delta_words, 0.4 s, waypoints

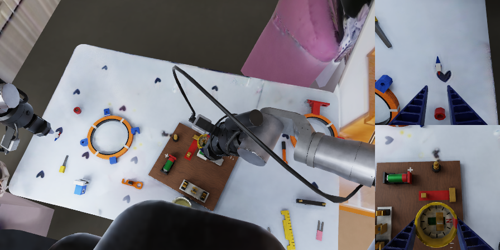R 58 758 240, -44 86 24, 48 0 88, 52. L -514 842 311, 0 100 0, -87 0 50, 29. Camera 915, 0 93 37, 100 0 0

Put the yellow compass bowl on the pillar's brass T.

R right 1 down 1 tipaway 0 close 41 L right 0 tipaway 0 close 1
